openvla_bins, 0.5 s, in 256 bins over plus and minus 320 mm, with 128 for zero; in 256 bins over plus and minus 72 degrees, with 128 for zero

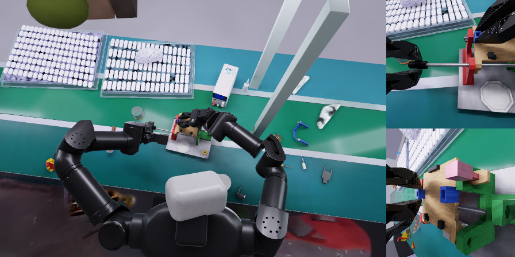R -73 -41 1351, -68 7 73, -23 92 -31, 22. L -224 -5 1366, 10 -17 98, -20 96 19, 18. Camera 1389, 0 -34 -94

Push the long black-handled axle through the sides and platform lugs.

131 128 124 128 128 128 103 128 128 128 128 128 128 0
